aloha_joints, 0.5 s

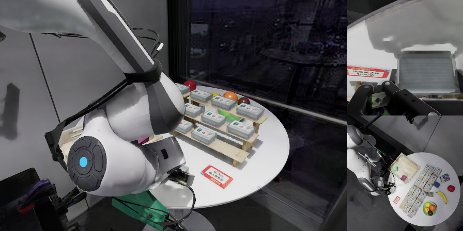R joints -30 15 1 -142 110 146 -147, 485 -187 33, 68 21 -70, -29 96 1, 76. Camera 200 -490 453, 60 64 -49, 73 -69 -1
[-0.522, 0.260, 0.016, -2.480, 1.919, 2.557, -2.563, 0.91]

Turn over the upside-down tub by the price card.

[-0.509, 0.252, 0.007, -2.494, 1.932, 2.565, -2.564, 0.44]
